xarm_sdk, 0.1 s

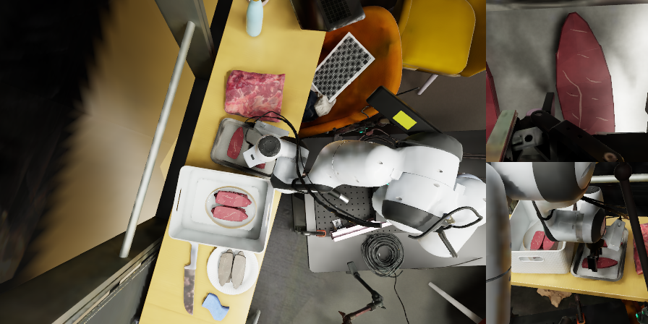R 513 -213 22, -3 0 -100, -94 35 3, 89. Camera 603 -141 1175, 0 -3 -100, -100 2 0
arm.set_servo_cartesian([513.3, -213.1, 21.9, 178.3, -0.4, -110.5])
arm.set_gripper_position(850)

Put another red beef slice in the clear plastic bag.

arm.set_servo_cartesian([522.8, -218.4, 14.3, 179.9, -0.4, -109.5])
arm.set_gripper_position(849)
